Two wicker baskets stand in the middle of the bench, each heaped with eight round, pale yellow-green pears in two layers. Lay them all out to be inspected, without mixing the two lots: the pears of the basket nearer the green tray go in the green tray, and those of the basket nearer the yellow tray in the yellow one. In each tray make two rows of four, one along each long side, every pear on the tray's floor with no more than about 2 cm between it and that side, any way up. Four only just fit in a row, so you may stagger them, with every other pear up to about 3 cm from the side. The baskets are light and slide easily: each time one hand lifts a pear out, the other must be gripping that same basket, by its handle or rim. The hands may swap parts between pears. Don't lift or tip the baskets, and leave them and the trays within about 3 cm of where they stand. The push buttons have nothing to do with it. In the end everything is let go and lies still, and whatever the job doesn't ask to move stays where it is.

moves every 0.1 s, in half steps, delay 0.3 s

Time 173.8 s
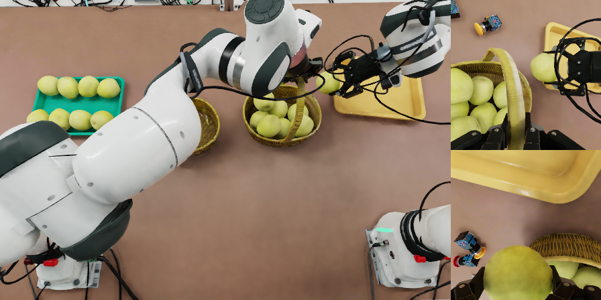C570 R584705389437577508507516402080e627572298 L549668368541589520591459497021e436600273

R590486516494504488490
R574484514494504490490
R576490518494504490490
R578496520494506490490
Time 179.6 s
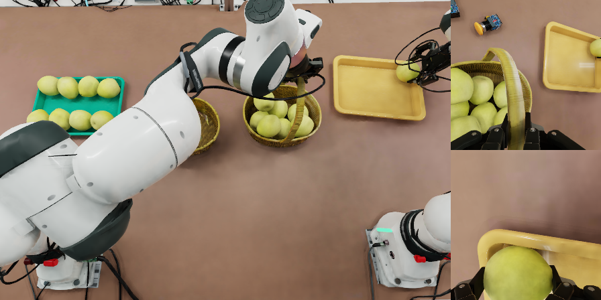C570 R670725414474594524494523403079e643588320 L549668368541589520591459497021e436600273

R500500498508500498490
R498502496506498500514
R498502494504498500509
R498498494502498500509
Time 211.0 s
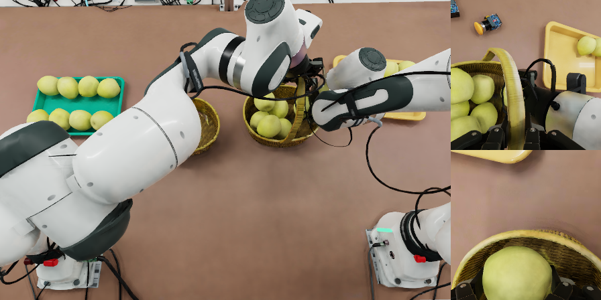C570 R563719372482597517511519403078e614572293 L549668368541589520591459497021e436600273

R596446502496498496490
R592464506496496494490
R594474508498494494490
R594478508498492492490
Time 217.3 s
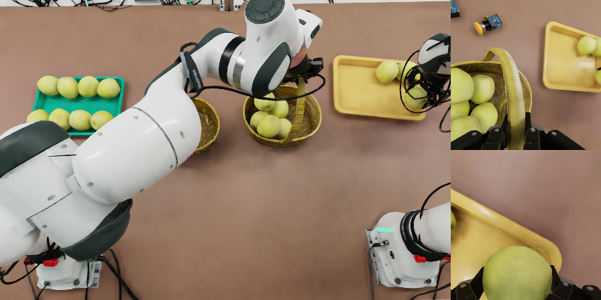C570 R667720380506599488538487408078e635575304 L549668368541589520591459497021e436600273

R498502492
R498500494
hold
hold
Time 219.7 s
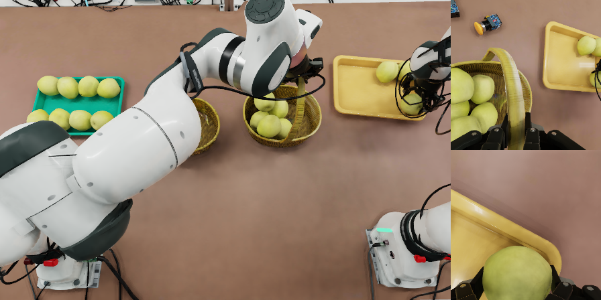C570 R666726377508598482538481410078e634578308 L549668368541589520591459497021e436600273

hold
R496494500
R496494498
R498494496
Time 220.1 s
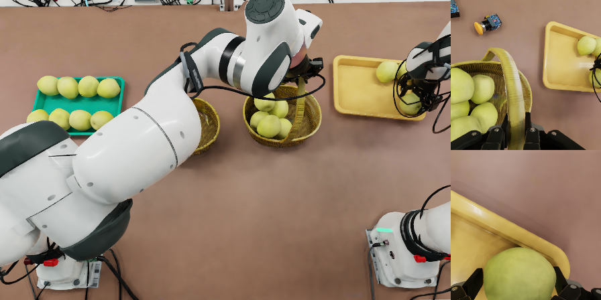C570 R667729379510598482538479410089e634580311 L549668368541589520591459497021e436600273

R498494496
R500494496
R500494496
R498482498502506506500
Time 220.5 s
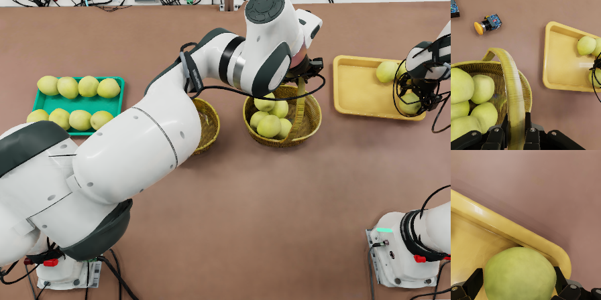C570 R666729379510598482537480409089e634580311 L549668368541589520591459497021e436600273

R496468502504514510500
R492450504506522514500
R492436504508526516500
R484434500506526516500
R478438494504524516500
R454438488504528518500
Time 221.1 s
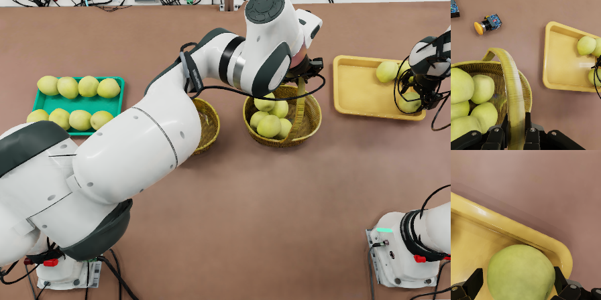C570 R665727381506599484532483407089e634579310 L549668368541589520591459497021e436600273

R434438486504532520500
R418440482504536520500
R410440478504536522500
R414448476502532520500
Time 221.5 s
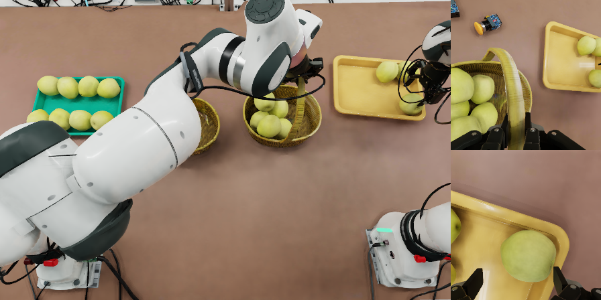C570 R661717383494599488519490402089e635575303 L549668368541589520591459497021e436600273

R414452476500532520500
R410456476500532520500
R414462478498530518500
R410464480498530518500
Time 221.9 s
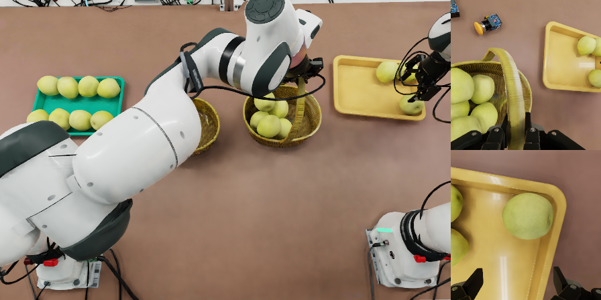C570 R649709382482598493503494400089e635571296 L549668368541589520591459497021e436600273

R408466480498532520500
R410468480498530520500
R410472480496530520500
R408474480494530520500
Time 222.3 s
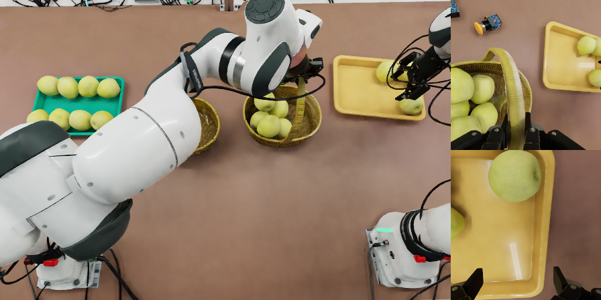C570 R638705382473596496490494401089e635569290 L549668368541589520591459497021e436600273

R408476482494530520500
R406480482494530520500
R406482484494530520500
R406484484494530520500
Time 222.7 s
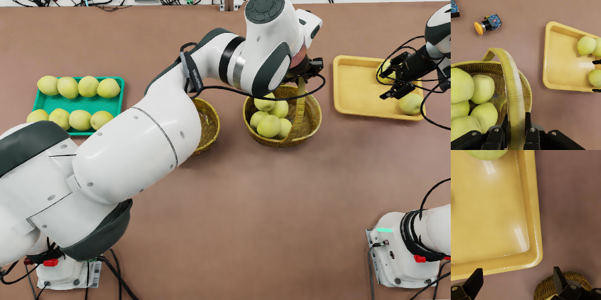C570 R624701381462592500476491403089e634568286 L549668368541589520591459497021e436600273

R408488486494530520500
R408490486492528518500
R408492486492528518500
R438494488494520512500
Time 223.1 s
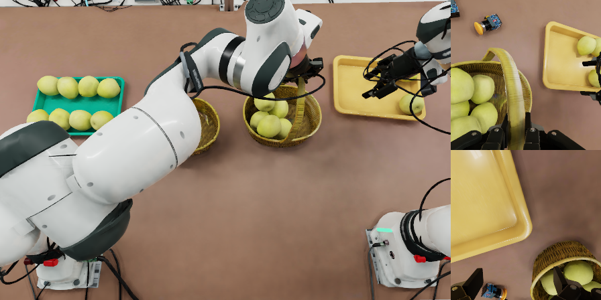C570 R607698380449586504463483409089e633567284 L549668368541589520591459497021e436600273

R438496490492520512500
R432498490492522514500
R418498492490526518500
R438504490492520510500
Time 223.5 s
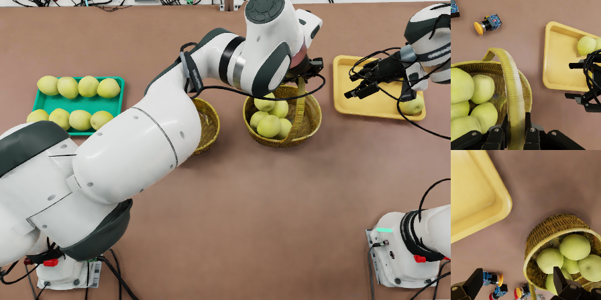C570 R595698379442581507455476414089e631567283 L549668368541589520591459497021e436600273

R436510490490518510500
R430512494488520514500
R418514496486522518500
R438520496488518512500
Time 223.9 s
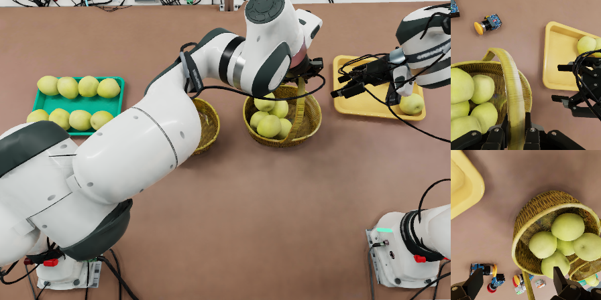C570 R582696378435575511449467420088e629567283 L549668368541589520591459497021e436600273

R436526496488516510500
R430528500486518512500
R416526500486518516500
R432526504488514512500
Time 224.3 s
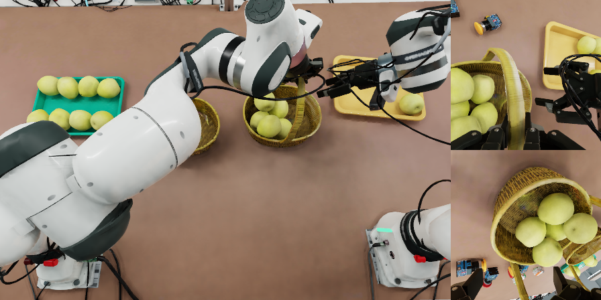C570 R571696377428569514446458427089e627568284 L549668368541589520591459497021e436600273

R432528508490512512500
R436526512490512512500
R436526512490510512500
R442526510492508510500
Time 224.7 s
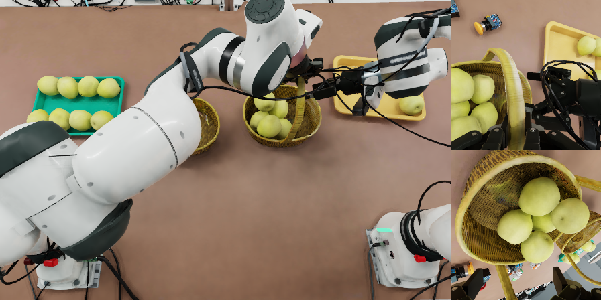C570 R560697375424563516444448435089e624569287 L549668368541589520591459497021e436600273

R452524510494506508500
R460520510496504508500
R466518508498502506500
R470516508498502506500
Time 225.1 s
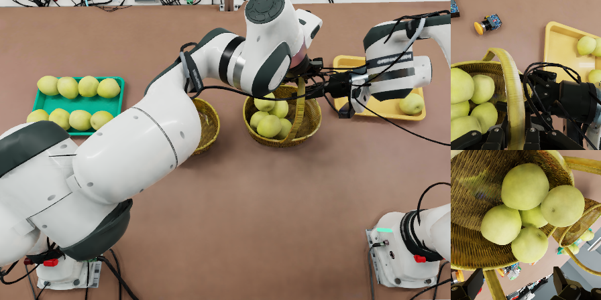C570 R551699375421559518443442442089e622570290 L549668368541589520591459497021e436600273

R472516508
R474516506498500504500
R474516506498500504500
R474516506498500506500
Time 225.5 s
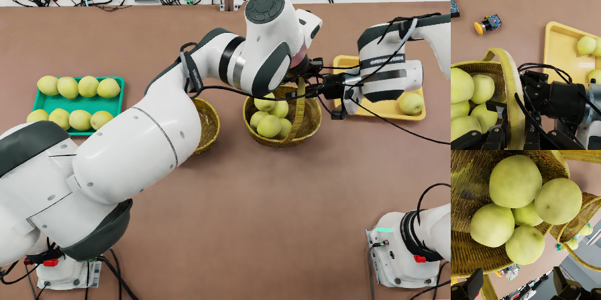C570 R547700376420556519444438445089e620571293 L549668368541589520591459497021e436600273

R480516506
R484516506
R490516508
R490514508
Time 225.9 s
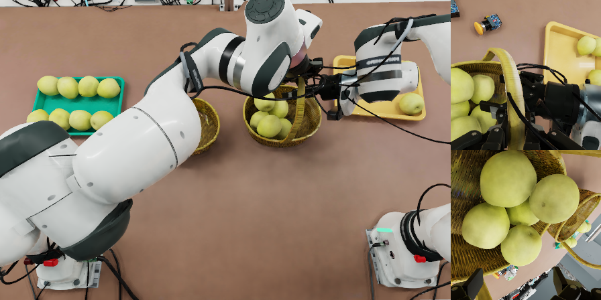C570 R544700376418555519445436447089e619572294 L549668368541589520591459497021e436600273

R492512506
R492512506
R494512504
R496508504
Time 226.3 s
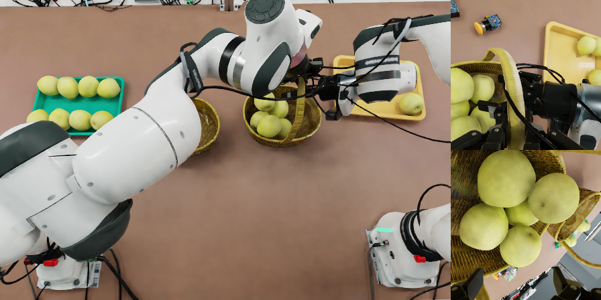C570 R544701376418554519445435447089e619572295 L549668368541589520591459497021e436600273

R500504504
R502500504
R504496502
R504496500
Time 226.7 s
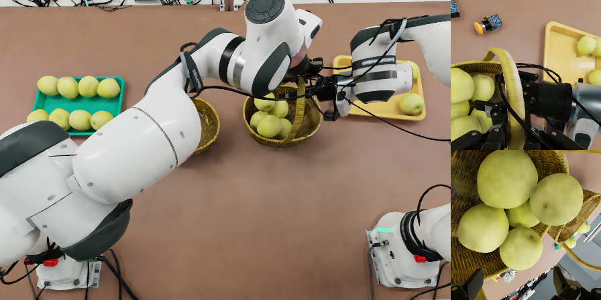C570 R542702376418554518445436446089e618573296 L549668368541589520591459497021e436600273

R502496498
R500496498
R500496496
R500496498
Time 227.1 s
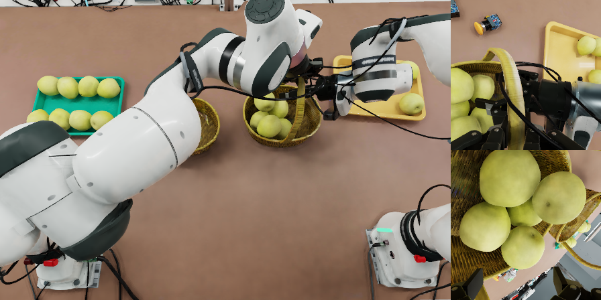C570 R542703377418554519446436446089e618573297 L549668368541589520591459497021e436600273

hold
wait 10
R502502496
R502502496
R502502496
